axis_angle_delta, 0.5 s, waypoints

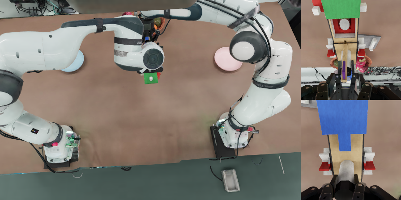R 422 -45 293, -32 0 -95, 1 -100 -1, 31. L 357 -38 363, 68 2 -73, -2 100 1, 45. Camera -203 -15 1121, 34 -2 -94, -8 -100 -1

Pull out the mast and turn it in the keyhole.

right position: 0.0 0.0 0.0; rotation: -0.53 -0.44 -0.72 0.1; gripper: 0.0
left position: 2.6 -0.7 -3.5; rotation: -0.94 -0.34 -0.03 1.0
